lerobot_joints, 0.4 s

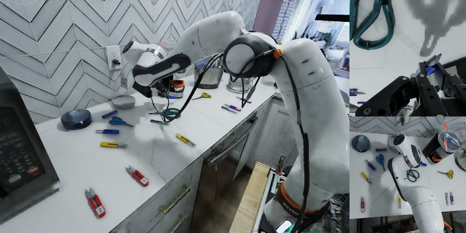R joints -6 37 5 -75 -39 100 115, 686 -179 62, -17 -57 -80, 96 -27 -1, 19. Camera 152 512 478, 48 -70 -53, -81 -59 5
{"j1.pos": -6.3, "j2.pos": 37.3, "j3.pos": 5.2, "j4.pos": -74.9, "j5.pos": -39.0, "j6.pos": 100.1, "j7.pos": 114.7, "grip.pos": 22}

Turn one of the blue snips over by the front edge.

{"j1.pos": -16.3, "j2.pos": 12.4, "j3.pos": 11.2, "j4.pos": -105.3, "j5.pos": -22.6, "j6.pos": 117.6, "j7.pos": 97.3, "grip.pos": 0}
